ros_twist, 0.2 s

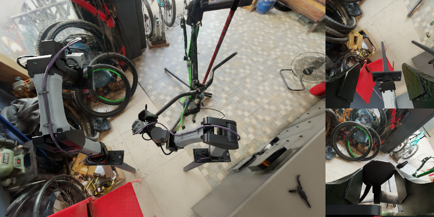R 193 84 1173, 77 63 -7, 54 -59 60, 62. L 277 350 1324, 46 -2 -89, -3 -100 1, 87. Camera -138 -6 1908, 45 -3 -89, -3 -100 1

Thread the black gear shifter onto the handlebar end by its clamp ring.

right_twist: {linear: {x: 0.008, y: -0.014, z: 0.008}, angular: {x: 0.30, y: 0.24, z: -0.04}}
right_gripper: {position: 0.022}
left_twist: {linear: {x: 0.000, y: 0.000, z: 0.000}, angular: {x: 0.00, y: 0.00, z: 0.00}}
left_gripper: {position: 0.087}
